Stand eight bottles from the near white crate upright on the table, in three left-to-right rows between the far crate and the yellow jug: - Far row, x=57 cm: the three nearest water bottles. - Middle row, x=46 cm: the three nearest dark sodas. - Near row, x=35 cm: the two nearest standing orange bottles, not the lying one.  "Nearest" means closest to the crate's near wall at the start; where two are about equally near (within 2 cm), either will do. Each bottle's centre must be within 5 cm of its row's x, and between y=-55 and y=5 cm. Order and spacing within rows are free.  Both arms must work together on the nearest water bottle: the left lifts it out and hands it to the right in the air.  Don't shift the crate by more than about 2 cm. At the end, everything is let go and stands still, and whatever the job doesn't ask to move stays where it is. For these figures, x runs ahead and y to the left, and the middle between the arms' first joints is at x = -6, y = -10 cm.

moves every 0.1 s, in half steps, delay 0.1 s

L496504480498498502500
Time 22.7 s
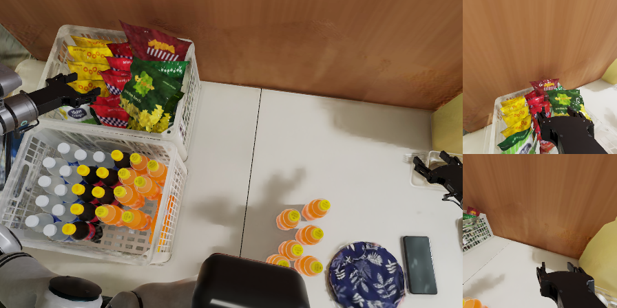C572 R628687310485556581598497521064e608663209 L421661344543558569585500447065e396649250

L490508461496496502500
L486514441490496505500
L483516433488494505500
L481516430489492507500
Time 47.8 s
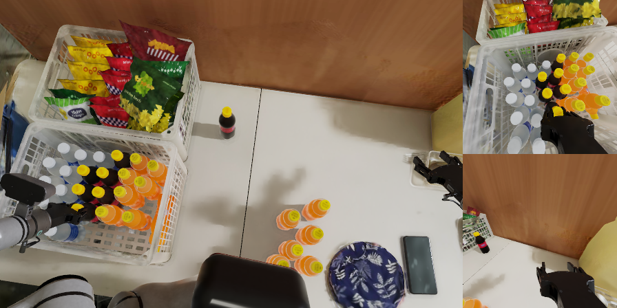C572 R628687310485556581598497521064e608663209 L405710279512594532594500466027e390602209

L500500500500500500473
L500500500500500500473
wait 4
L500480500
L500460500
L500436500
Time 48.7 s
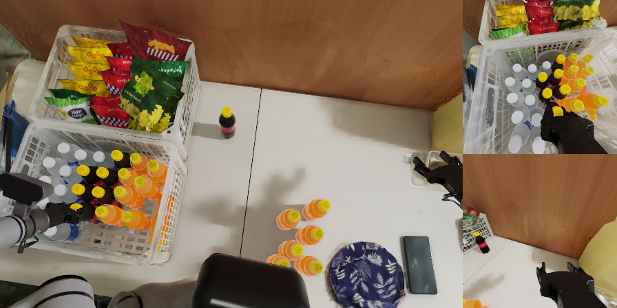C572 R628687310485556581598497521064e608663209 L405707279512594532594500466027e391600208

L502424498
L502420496
L499420494
L500420496
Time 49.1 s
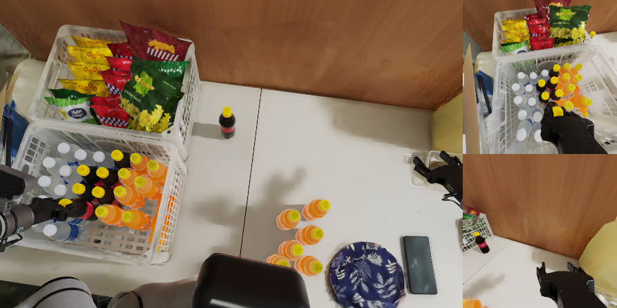C572 R628687310485556581598497521064e608663209 L405691280512594532594500466027e396593205

L498420496
L500404496
L500390498e507498489
L513384505e500494504
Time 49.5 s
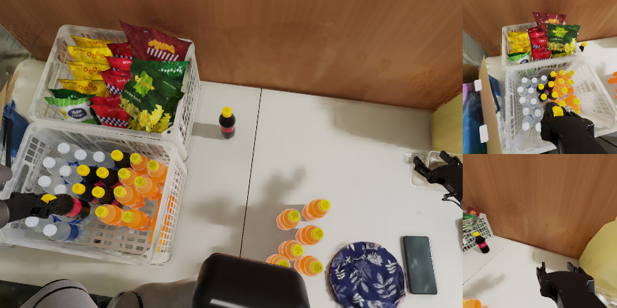C572 R628687310485556581598497521064e608663209 L405669279511594532594500466027e399590201

L527386509
L555404522
L569422529
L573452529
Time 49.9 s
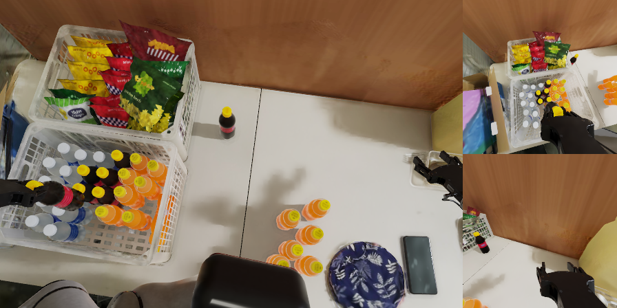C572 R628687310485556581598497521064e608663209 L414649283512594533594500467027e399586206

L565474527
L565490525
L568492531
L568498531
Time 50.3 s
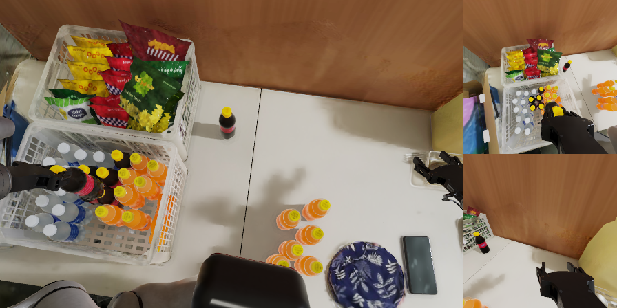C572 R628687310485556581598497521064e608663209 L426645288512594532595499467028e399581214

L570500531
L570500531
L568500531
L568500531
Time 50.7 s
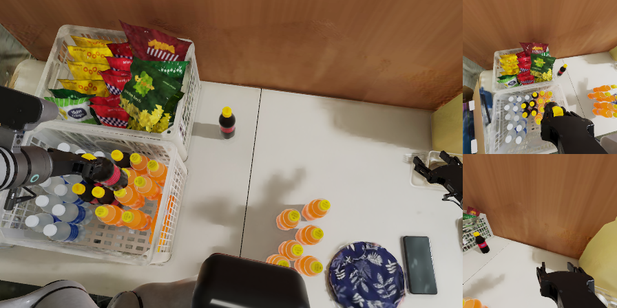C572 R628687310485556581598497521064e608663209 L441645295512594532595499468028e401576227

L570500531
L570498533
L570498533
L570498533
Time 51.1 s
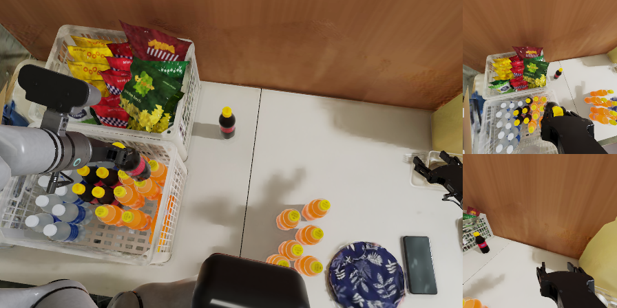C572 R628687310485556581598497521064e608663209 L454645301512594532595499468028e406573240

L572498533
L572498533
L572500531
L570502531
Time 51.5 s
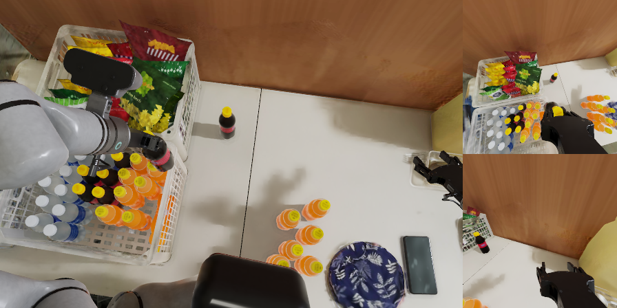C572 R628687310485556581598497521064e608663209 L468645307512594532595499467028e414571253

L572502531e559486544
L570508533e562488540
L572508533
L568516535
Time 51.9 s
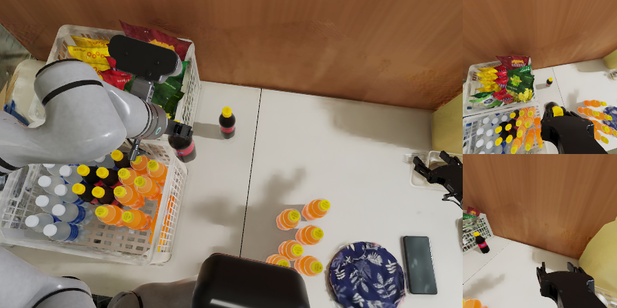C572 R628687310485556581598497521064e608663209 L480646312512594532594499467028e424569261

L562522536
L560528536
L560530536
L556534536
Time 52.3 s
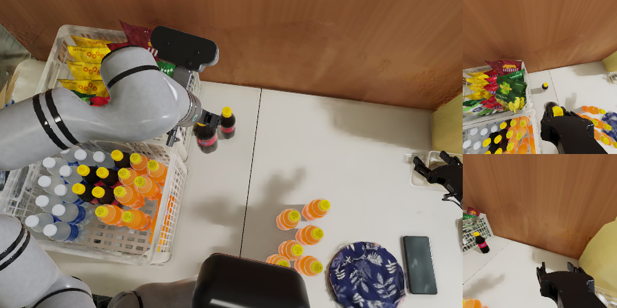C572 R628687310485556581598497521064e608663209 L493652320512594532594499467028e437571270

L552540537
L546544535
L544548536
L542550536
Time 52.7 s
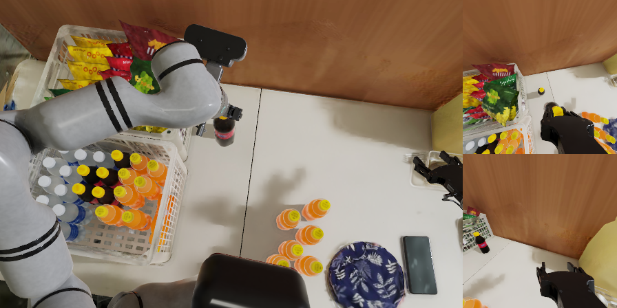C572 R628687310485556581598497521064e608663209 L503660327512594532594499467028e447576276

L542552536
L540554534
L540554536
L536556534
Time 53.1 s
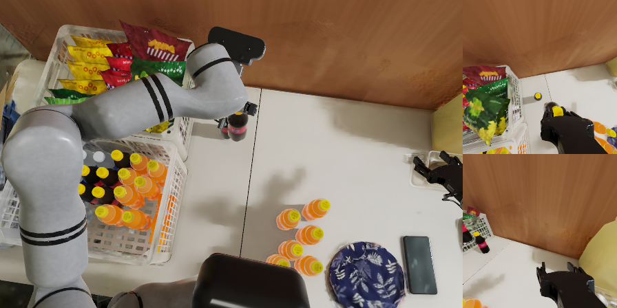C572 R628687310485556581598497521064e608663209 L511670335512594532594499467028e457584282

L534558533
L527562531
L523564532
L517568528
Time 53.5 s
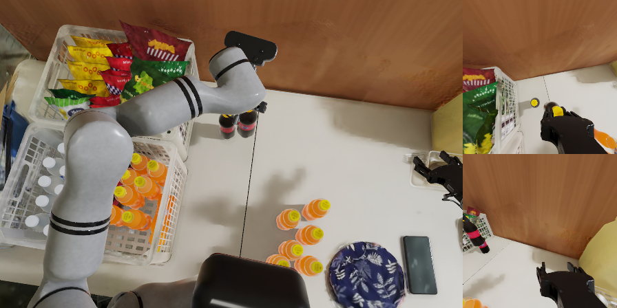C572 R628687310485556581598497521064e608663209 L517682342512594532594499466028e464593285

L513570525
L506570523
L504570522
L501544512
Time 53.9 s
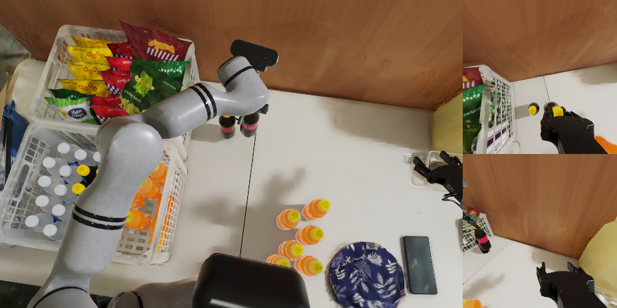C572 R628687310485556581598497521064e608663209 L519695347512594532594499466028e469603288

L503538506
L503538510
L501544508
L500528504
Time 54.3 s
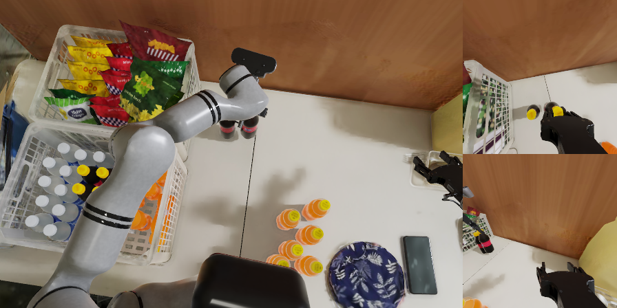C572 R628687310485556581598497521064e608663209 L519703347512594532594499466028e471609288

L500520504
L500520504
L498520504
L500516504
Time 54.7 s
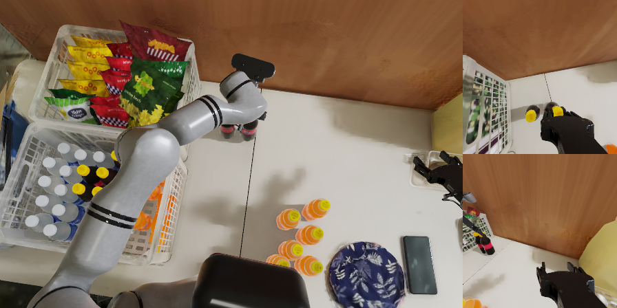C572 R628687310485556581598497521064e608663209 L519708347512594531594499466028e472613289

L500512504
L500512504
L500514504
L500512504
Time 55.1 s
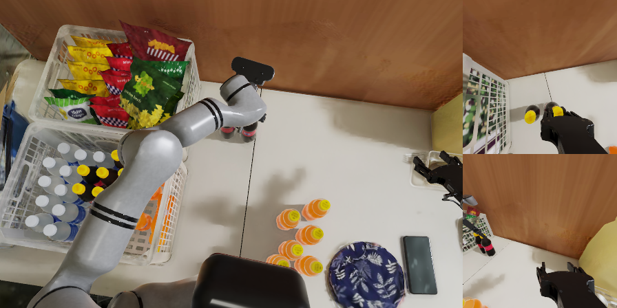C572 R628687310485556581598497521064e608663209 L519710347512594532594499466028e472615289

L500504502
hold
hold
hold
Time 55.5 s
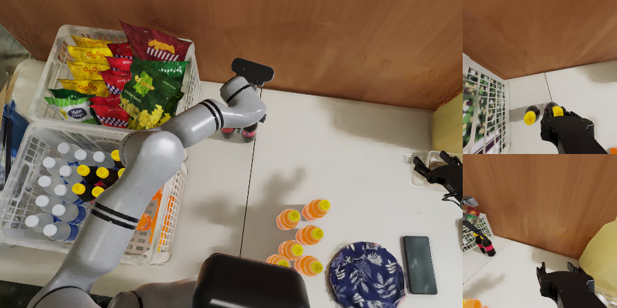C572 R628687310485556581598497521064e608663209 L519711348512594532594499466028e472615288

L500502502500502502516
L500502502500502500516
L500500498500500500514
hold
L498478496
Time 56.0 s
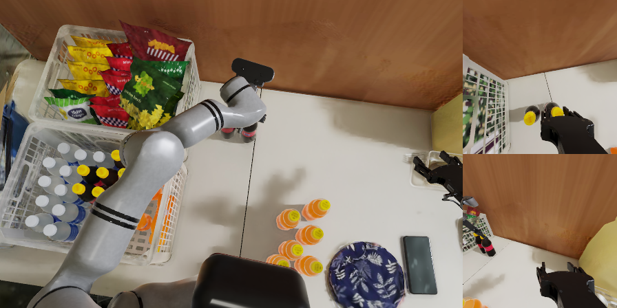C572 R628687310485556581598497521064e608663209 L519711348512594532594499466042e472614289

L497460492
L493432489
L488416483
L473400475502510500500
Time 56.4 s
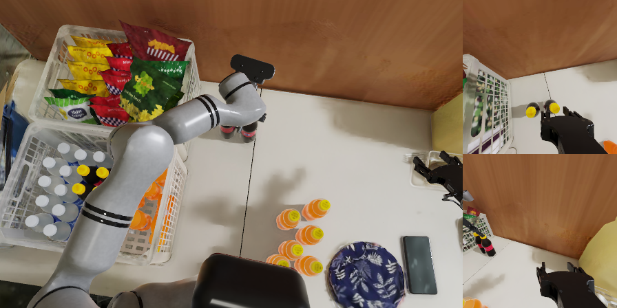C572 R628687310485556581598497521064e608663209 L518700344512594531594500466042e467605288

L460394464504518500500
L449412469504516498500
L449432475504514498500
L441458474504514500500
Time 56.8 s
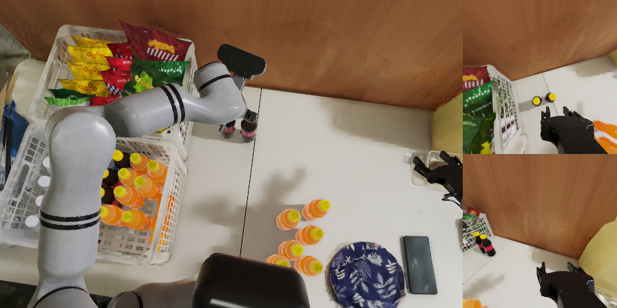C572 R628687310485556581598497521064e608663209 L510685337515594531590500456042e455591286

L439470472504514498500
L433480475502514498500
L433486477502514498500
L431494475502514500500
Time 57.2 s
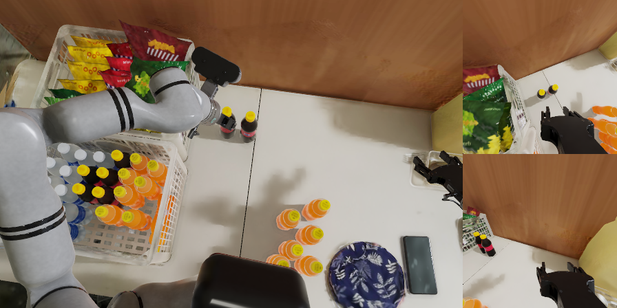C572 R628687310485556581598497521064e608663209 L496680330520593530583500445042e437584281

L431496473502516500500
L431496473502516498500
L431498473502514498500
L431498473502514498500
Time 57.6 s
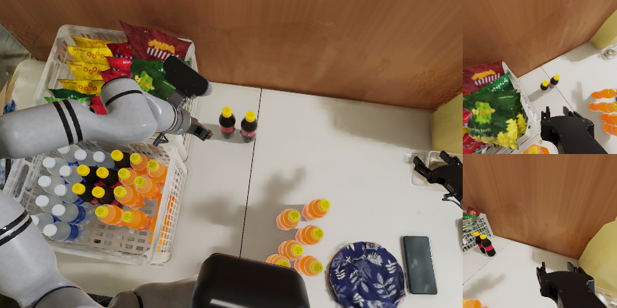C572 R628687310485556581598497521064e608663209 L483680324524593528575500434042e423582274

L433498473502516498500
L431498471502516498500
L428500469500514498500
L429500471500512498500
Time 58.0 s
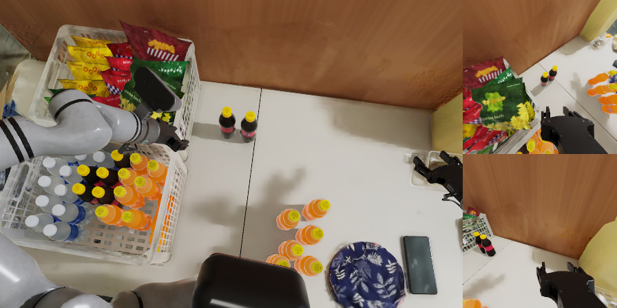C572 R628687310485556581598497521064e608663209 L470680318529592526565501424042e411581264

L431500471500514498500
L430500469500514498500
L428502467500512498500
L428502467498512498500
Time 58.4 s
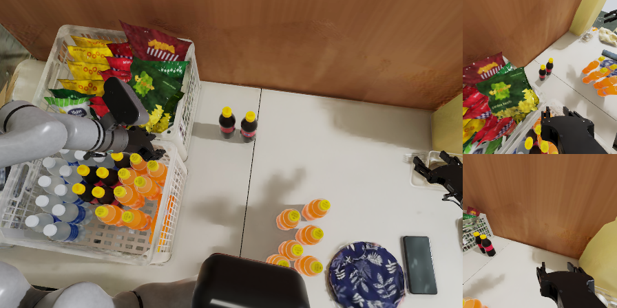C572 R628687310485556581598497521064e608663209 L457680312533591523554501416042e404580254

L430500467498512498500
L430500469500512498500
L430500467498512498500
L430500469498512498500
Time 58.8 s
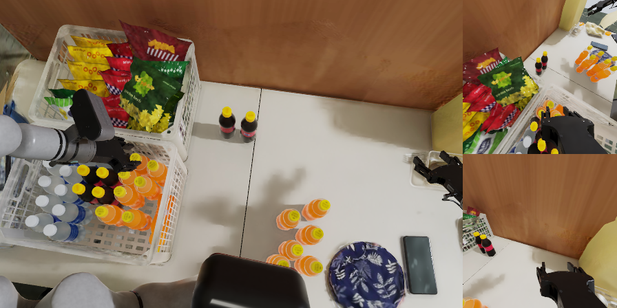C572 R628687310485556581598497521064e608663209 L443680305537591518543501410042e402579246

L432502469498512496500
L432502467498512496500
L432500467498512498500
L434500465500512498500
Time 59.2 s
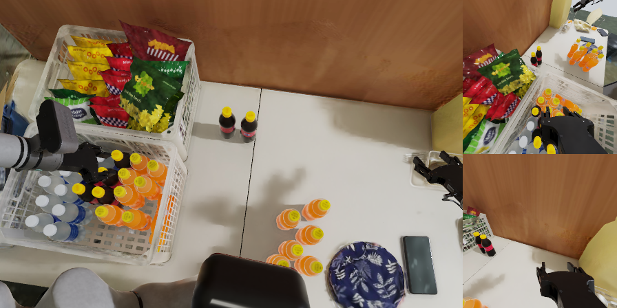C572 R628687310485556581598497521064e608663209 L429680300540591514532500405042e401578243

L434500467500512498500
L434504467498510498500
L436508466498510498500
L446528465498510498500
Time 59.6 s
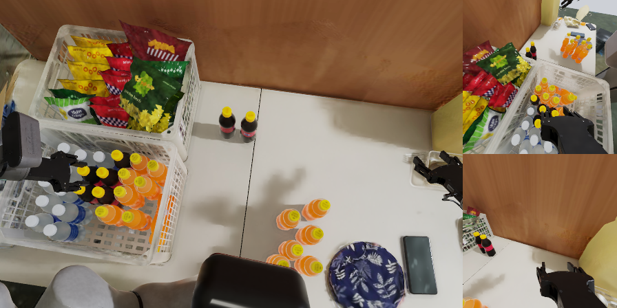C572 R628687310485556581598497521064e608663209 L416680293542590511523501403042e400580243

L452544467498510498500
L479556476498506496500
L501558488
L512546495500502498500e496516523
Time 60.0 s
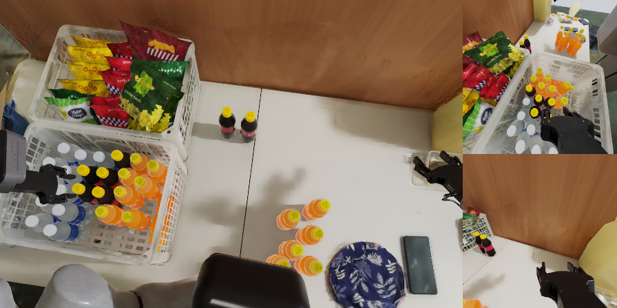C572 R628687310485556581598497521064e608663209 L409689289543590508519500402042e398584246

L512536497e500510520
L519526508
L519522506
L512520501
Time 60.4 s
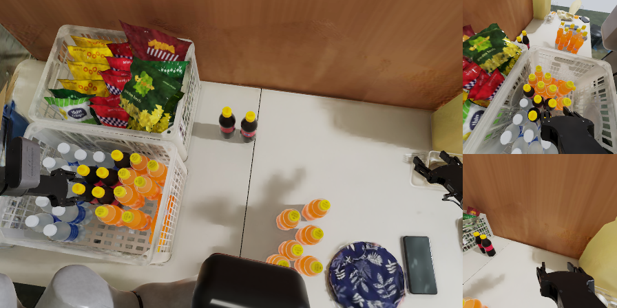C572 R628687310485556581598497521064e608663209 L412696289543590508518500402042e397587249

L510516501
L510516499
L508514499
L508514499
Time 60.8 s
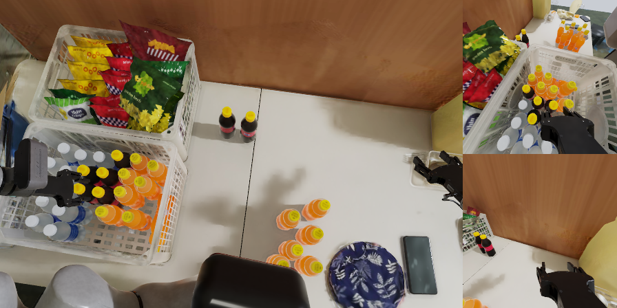C572 R628687310485556581598497521064e608663209 L413699289543590508518501402042e396588250

L508514499
L506510497
L504504498
hold
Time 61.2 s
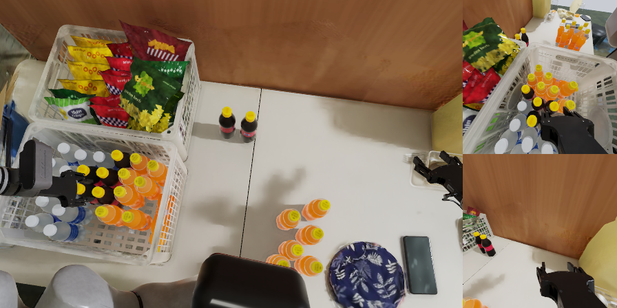C572 R628687310485556581598497521064e608663209 L414701289543590508518501402042e396589251

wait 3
L508514501
L512526503
L514526501
L508518501
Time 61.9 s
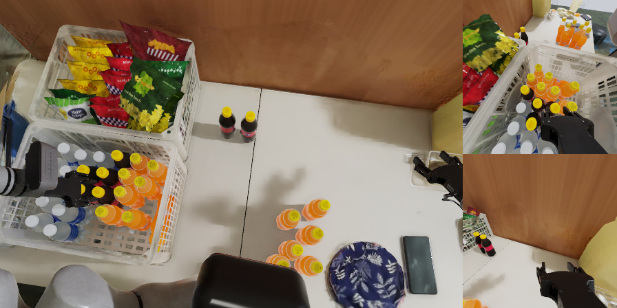C572 R628687310485556581598497521064e608663209 L416704290543590508518501402042e396591252

L506514499
L504514500
L506516499
L506516499
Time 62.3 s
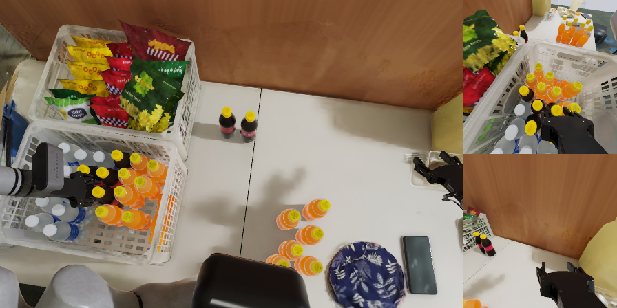C572 R628687310485556581598497521064e608663209 L417707290543590508518501402042e395592253

L506514499
L504512500
L504506500
hold
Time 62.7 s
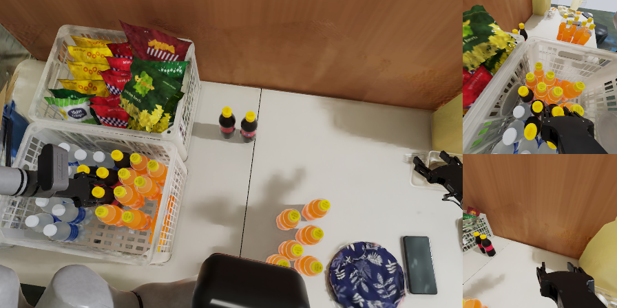C572 R628687310485556581598497521064e608663209 L418709290543590508518500402042e395594253

hold
hold
hold
L500500500500500500460
L500500500500500500460
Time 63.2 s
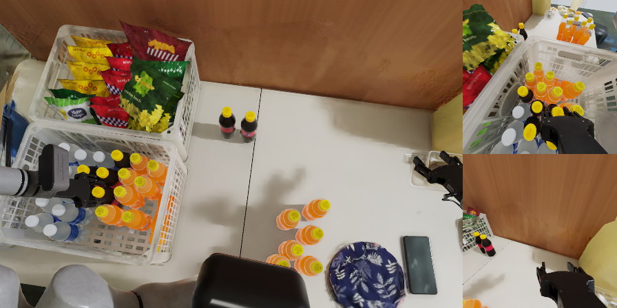C572 R628687310485556581598497521064e608663209 L418709290543590508518500402030e395594253

L500500500500500500470
L500500500500500500473
L500500500500500500473
L500500500500500500473
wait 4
L500480500
L500460500
